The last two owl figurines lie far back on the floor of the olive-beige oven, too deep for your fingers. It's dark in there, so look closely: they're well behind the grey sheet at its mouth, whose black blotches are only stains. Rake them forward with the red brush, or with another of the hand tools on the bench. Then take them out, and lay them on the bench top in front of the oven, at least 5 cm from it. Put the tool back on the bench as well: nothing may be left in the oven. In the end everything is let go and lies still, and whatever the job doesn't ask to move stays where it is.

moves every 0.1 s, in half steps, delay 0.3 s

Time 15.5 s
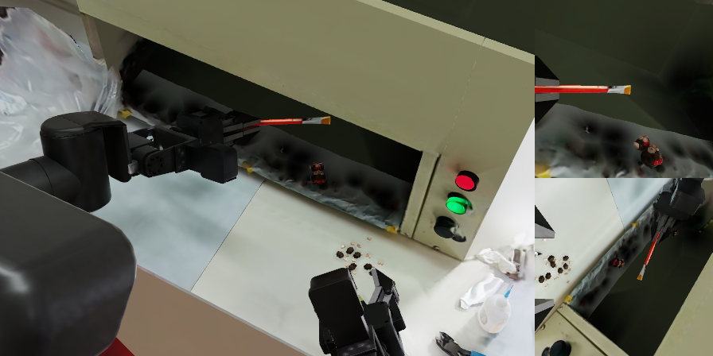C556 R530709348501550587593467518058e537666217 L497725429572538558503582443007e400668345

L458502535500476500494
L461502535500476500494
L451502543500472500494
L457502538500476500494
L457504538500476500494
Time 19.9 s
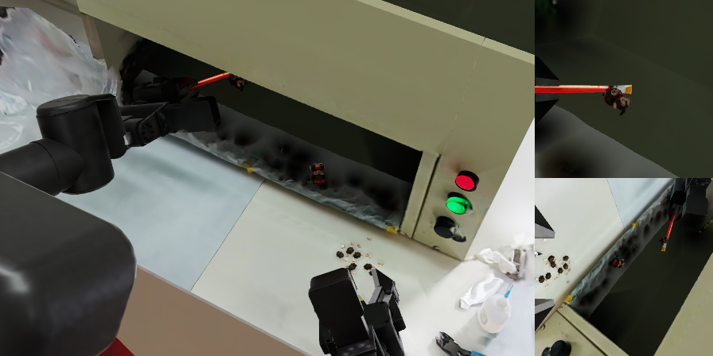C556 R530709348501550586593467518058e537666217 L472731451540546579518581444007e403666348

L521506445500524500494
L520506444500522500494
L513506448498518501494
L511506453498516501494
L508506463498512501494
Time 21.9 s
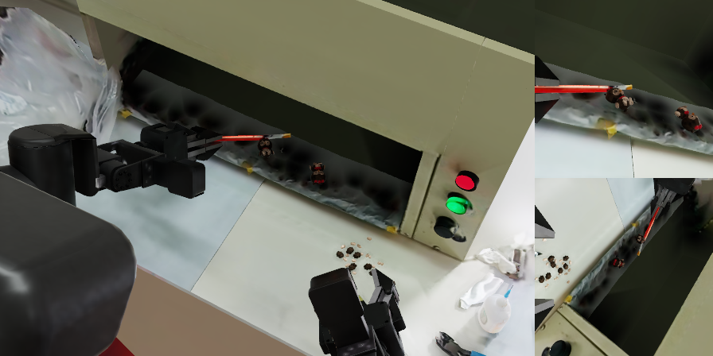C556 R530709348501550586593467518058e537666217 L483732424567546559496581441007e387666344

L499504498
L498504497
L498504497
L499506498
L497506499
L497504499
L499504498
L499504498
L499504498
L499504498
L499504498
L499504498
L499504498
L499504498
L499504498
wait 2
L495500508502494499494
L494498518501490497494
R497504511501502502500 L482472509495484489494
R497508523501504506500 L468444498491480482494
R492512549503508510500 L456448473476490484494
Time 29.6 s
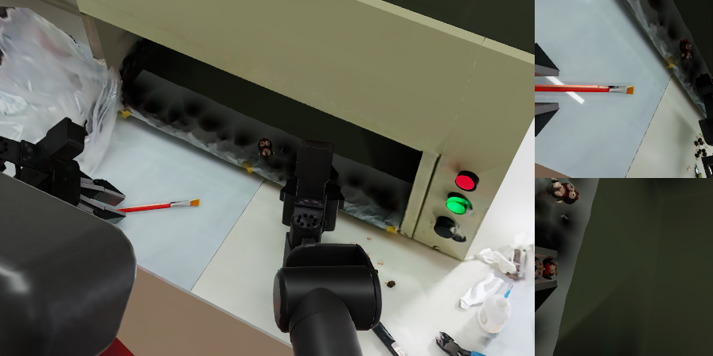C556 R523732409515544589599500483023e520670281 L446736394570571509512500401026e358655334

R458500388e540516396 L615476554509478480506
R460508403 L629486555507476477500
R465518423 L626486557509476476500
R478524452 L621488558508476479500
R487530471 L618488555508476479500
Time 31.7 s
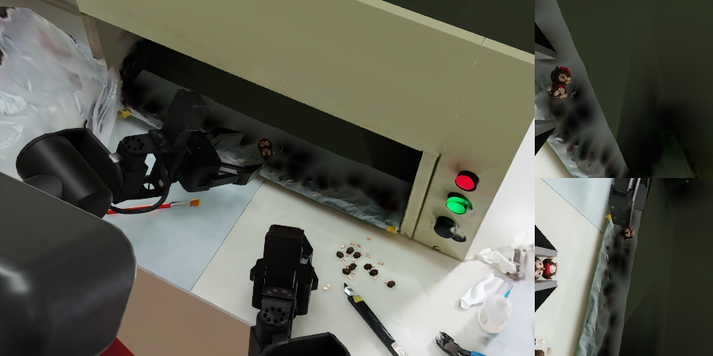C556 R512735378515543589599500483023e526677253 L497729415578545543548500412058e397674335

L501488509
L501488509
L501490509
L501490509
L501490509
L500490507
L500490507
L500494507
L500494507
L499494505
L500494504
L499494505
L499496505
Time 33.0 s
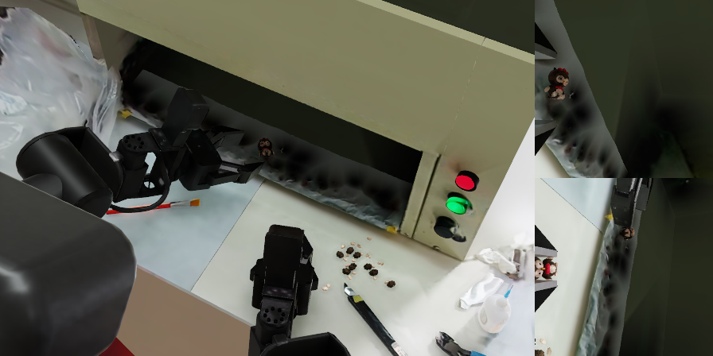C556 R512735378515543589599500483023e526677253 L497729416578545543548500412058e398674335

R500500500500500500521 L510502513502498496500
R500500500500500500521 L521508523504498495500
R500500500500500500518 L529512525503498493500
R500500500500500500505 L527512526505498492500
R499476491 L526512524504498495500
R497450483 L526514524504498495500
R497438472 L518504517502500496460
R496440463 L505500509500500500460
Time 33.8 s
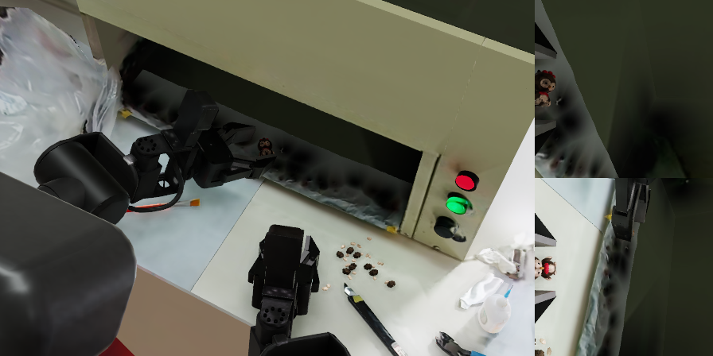C556 R512734378515544589599500483042e527677253 L503732421580540545549500413058e407673337

R496452463 L501494506502500499460
R498472480 L499498503502498499463
R500478484 L501496502500498500463e493494511
R499478479 L501496502500500500463e492492514
R499478479 L499498503
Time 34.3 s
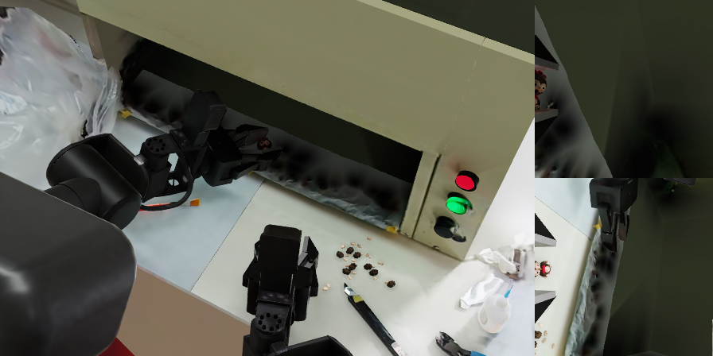C556 R510722370515543589599500484042e533675244 L505733423580538546550501413037e413671340

R500482484 L499498503
R502484487 L499496503
R503488489 L499496503
R502490492 L498496504
R502490492 L498498504
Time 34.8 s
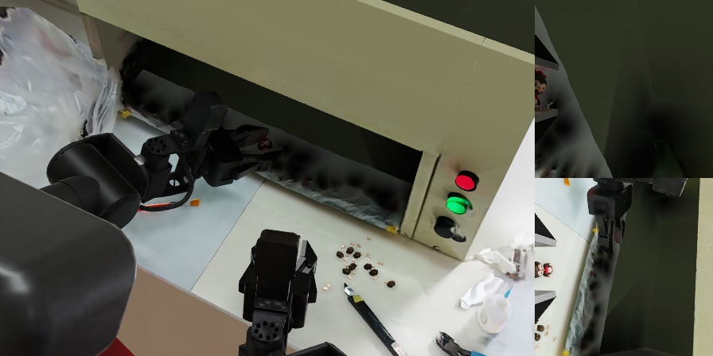C556 R509716366515543589599500484042e535674240 L506733423580538546550501413037e413671341

R502490492 L498498504
R504490491
R503494493 Le496494509
R503498498 Le496494509
hold
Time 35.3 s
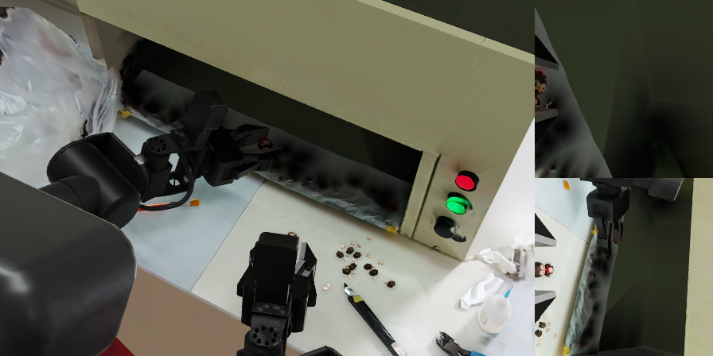C556 R509714364515543589599500484042e536673238 L506733423580538546549501413037e412671341

R503502501 L501498502
L500496504
hold
hold
hold
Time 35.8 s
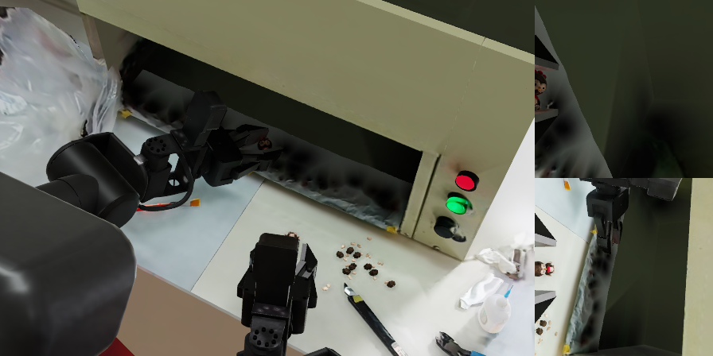C556 R509713363515543589599500483042e537673238 L505733423580538546550501413037e411670342

hold
L497488495
L493476488
L475480452
L462488422
L449500393
L446500383
L452510398
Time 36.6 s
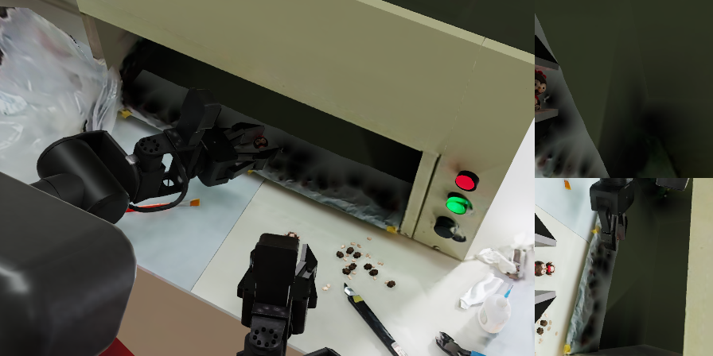C556 R509713363515544589599500483042e537673238 L503728418580537547550501414037e402672339

L461518416
L475524447
L484532465
L491528482
L494526483
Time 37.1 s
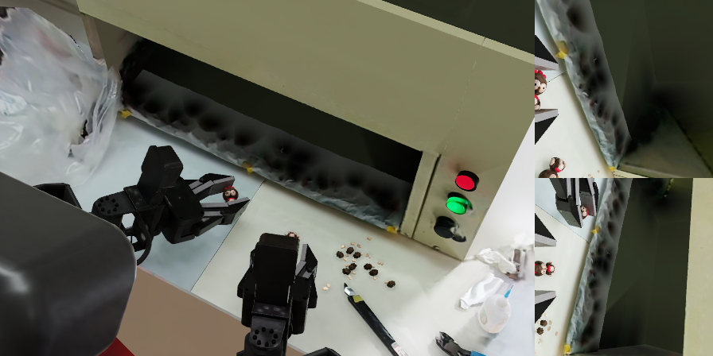C556 R509713363515544589599500483042e537673238 L492730395580537547550501413037e382674327

L498516489
L499508494
L500502496
hold
hold
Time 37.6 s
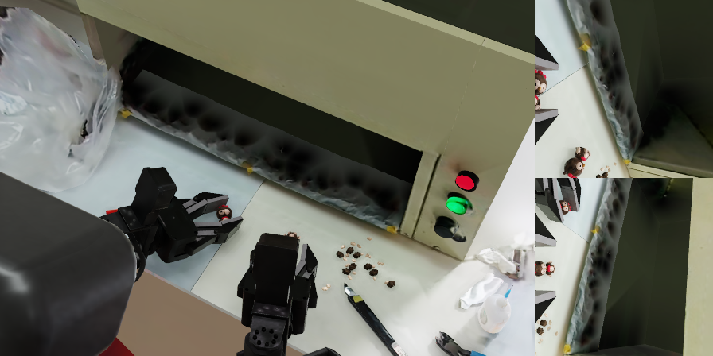C556 R509713363515543589599500483042e537673238 L490735392580538547550501413037e382674325

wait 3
L502500499500500500521
L502500499500500500521
L500500500499500498518
L500500500500500500506
hold
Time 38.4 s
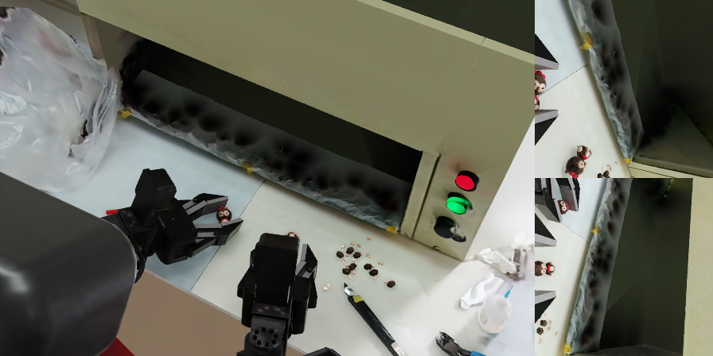C556 R509713363515543589599500483042e537673238 L490735391580538546550501413045e382674325

hold
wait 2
L491474496
L483450491
L466430483
L454424474
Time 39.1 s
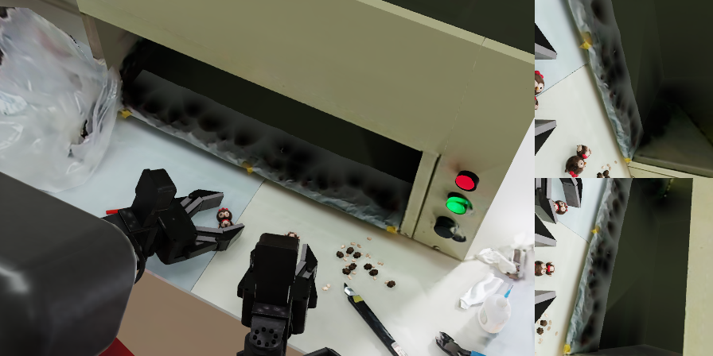C556 R509713363515543589599500483042e537673238 L490734391580538546550501413057e380674325

L444424469
L442426465
L463458478
L488490491
Le501504490
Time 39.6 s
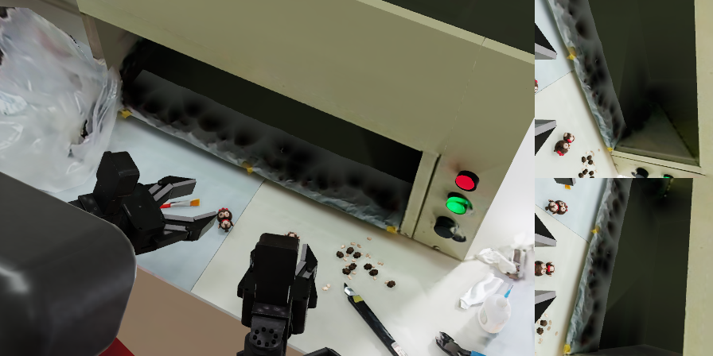C556 R509713363515543589599500483042e537673238 L479716385580537547550501413057e365666324

hold
hold
hold
hold
hold
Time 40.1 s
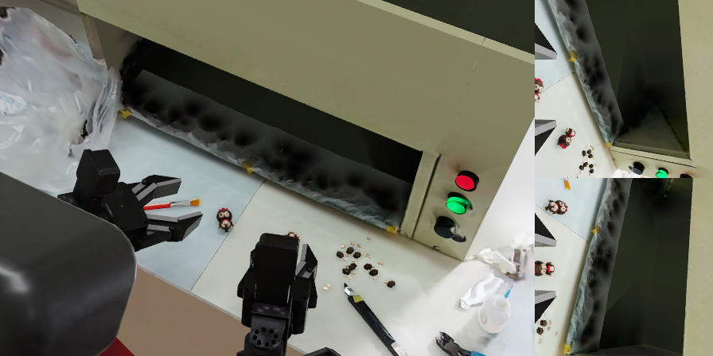C556 R509713363515543589599500483042e537673238 L476713383580538546550501413057e359662323

hold
hold
hold
hold
hold
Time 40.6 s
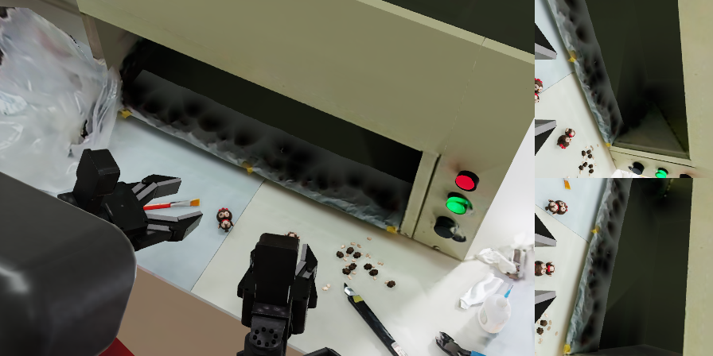C556 R509713363515543589599500483042e537673238 L476713383580538546550501413057e359662323

hold
hold
hold
hold
hold
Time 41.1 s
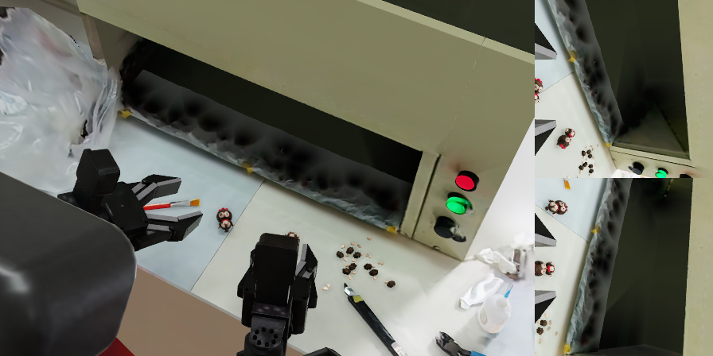C556 R509713363515543589599500483042e537673238 L476713383580538546550501413057e359662323

done
